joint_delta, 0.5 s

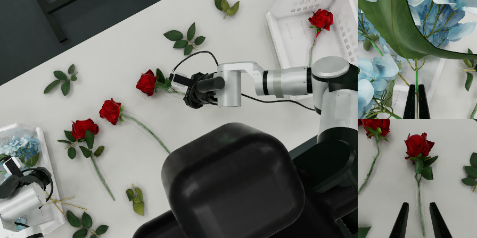R joints -51 -52 67 -92 -42 38 -70, 367 -136 81, 32 32 -89, 70 -71 0, 39. L joints -15 43 0 -79 40 55 80, 345 450 70, 34 7 -94, 19 -98 -1, 4. Camera 143 25 1175, 14 -8 -99, -46 -89 0

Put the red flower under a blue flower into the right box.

R470595539678436425411492 L513506506471500514489524
